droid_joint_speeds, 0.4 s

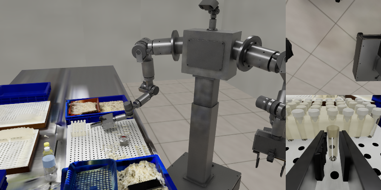R joints 76 -86 -66 -87 -85 37 97, 450 -695 32, 70 -68 -23, -70 -72 0, 13. L joints 56 74 -87 -106 -15 142 -22, 467 526 195, -3 -2 -100, 0 -100 2, 96. Torso joints 181. Base. Head -35 48. Camera 1582 651 907, -75 -57 -34, -61 79 0

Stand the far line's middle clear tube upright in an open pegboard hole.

[0.00, 0.01, -0.01, 0.02, -0.02, 0.01, 0.03, 0.89, 0.00, 0.00, 0.00, 0.00, 0.00, 0.00, 0.00, 0.00, 0.000, 0.000, 0.000, 0.000, 0.00, 0.00]
